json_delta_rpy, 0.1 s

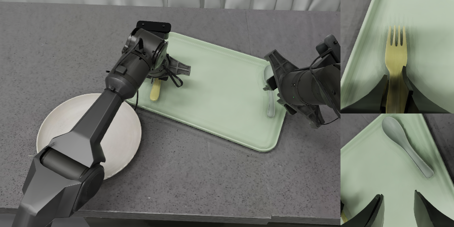R 433 -185 118, 57 14 -81, -59 -61 -53, 32. L 565 62 21, 53 -6 -84, -15 -99 -3, 14. Camera 12 15 638, 57 2 -82, 4 -100 0

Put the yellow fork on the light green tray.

{"left": {"position": {"x": -0.5, "y": 0.0, "z": 0.1}, "grip": 0.10}}
